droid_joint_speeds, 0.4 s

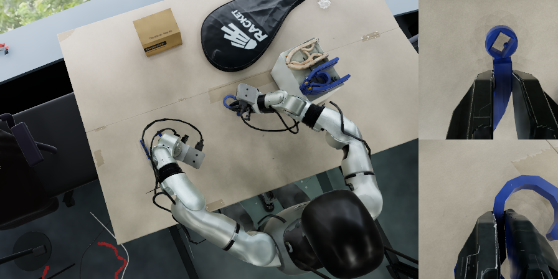R joints -83 -31 77 39 73 24 25, 396 23 51, 34 71 -62, 85 -51 -11, 6. L joints -99 59 -122 50 -18 -50 -59, 315 240 40, -3 -2 -100, -71 70 1, 10. Camera 172 190 942, 17 -7 -98, -36 -93 0

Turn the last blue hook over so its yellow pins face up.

[0.34, -0.18, -0.30, -0.47, 0.29, -0.35, -0.17, 1.00, -0.34, 0.48, -0.14, -1.06, -0.14, 1.14, -0.02, 1.00]
